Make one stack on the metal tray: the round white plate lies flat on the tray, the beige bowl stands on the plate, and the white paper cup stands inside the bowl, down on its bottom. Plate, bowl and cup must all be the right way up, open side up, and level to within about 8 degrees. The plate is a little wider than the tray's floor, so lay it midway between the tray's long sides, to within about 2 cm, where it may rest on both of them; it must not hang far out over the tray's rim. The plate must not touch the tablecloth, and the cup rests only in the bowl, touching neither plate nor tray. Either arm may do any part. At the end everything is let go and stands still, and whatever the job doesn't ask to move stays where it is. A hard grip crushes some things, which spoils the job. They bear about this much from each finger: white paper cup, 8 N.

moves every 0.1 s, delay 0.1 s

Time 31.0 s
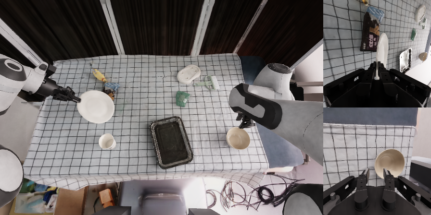C566 R593688312501598479501479402036e565558231 L402671335556583495583444499005e416565243

L539487496504512498495
L544488495503514498495
R502501500 L536487498503511498495
L538488498503512499495
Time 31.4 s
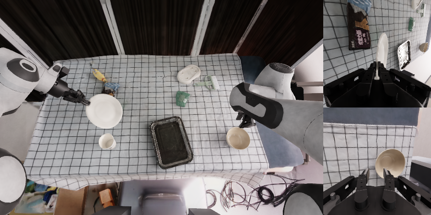C566 R593687313500598479502479402036e565558231 L412671332556582488582443489005e419564241

L540488497504513498495
L545488495504514498495
L536488498503511498495
L538488498503511498495
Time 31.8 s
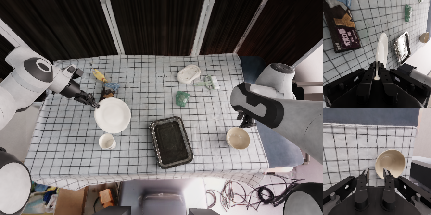C566 R594688313500598479502479402036e565559231 L425672328553582479579443476005e423563241

L539488497503512498495
L544489496503514498495
L536488498503511498495
L538488498504511498495
